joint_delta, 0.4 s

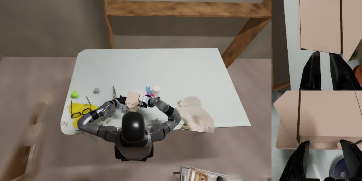R joints -54 -55 15 -35 57 75 28, 267 -40 84, 32 67 -66, 94 -30 15, 44. L joints -51 85 -46 -35 -11 11 -23, 296 63 84, 57 -65 -51, -53 18 -83, 12. Camera -199 9 1042, 51 -2 -86, -1 -100 2

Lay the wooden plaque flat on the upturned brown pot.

R532506500484491460506499 L522494492475514474528499
